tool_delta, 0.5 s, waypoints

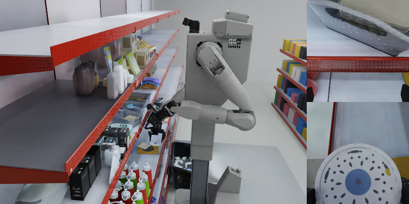R 20 994 1844, -13 64 -76, -99 -1 17, 85. L -37 728 1573, -76 63 14, 17 -2 99, 89. Camera 1073, 0 34 94, 100 0 0

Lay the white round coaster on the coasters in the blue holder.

R598472352461507530494
